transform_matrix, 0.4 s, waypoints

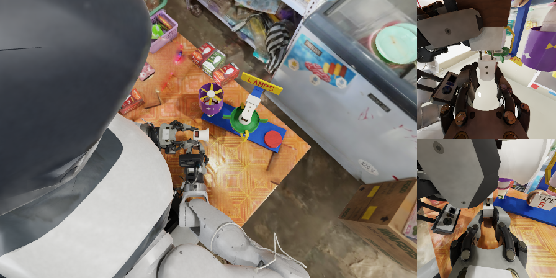R 247 2 131, 69 72 -9, 72 -70 -3, 20. L 254 5 214, 70 -71 -5, 71 70 6, 33. Camera 128 -177 925, 20 19 -96, 71 -71 1
right matrix: 0.084 0.715 0.694 0.247 0.037 -0.698 0.715 0.002 0.996 -0.034 -0.085 0.131; gripper: 0.020
left matrix: 0.011 0.710 0.704 0.254 0.076 0.702 -0.708 0.005 -0.997 0.061 -0.047 0.214; gripper: 0.033

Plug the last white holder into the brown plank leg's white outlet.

right matrix: 0.084 0.716 0.693 0.247 0.038 -0.697 0.716 0.001 0.996 -0.034 -0.086 0.131; gripper: 0.000
left matrix: 0.010 0.709 0.705 0.254 0.077 0.702 -0.708 0.004 -0.997 0.061 -0.047 0.204; gripper: 0.027
